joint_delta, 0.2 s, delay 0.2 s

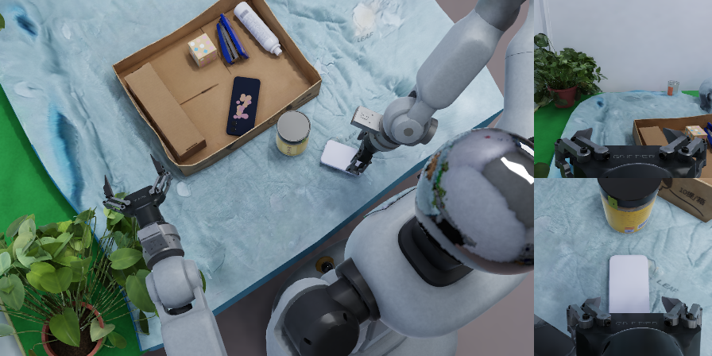R joints -139 -56 58 133 124 -5 40, 279 -134 57, 21 14 -97, 56 -83 0, 87. L joints 109 -44 -57 -129 -54 19 -6, 485 341 276, 96 -14 -25, -14 -99 1, 102. Camera 7 307 1443, 24 -16 -96, -56 -83 0

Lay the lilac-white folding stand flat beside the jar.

R480491501485493508500499
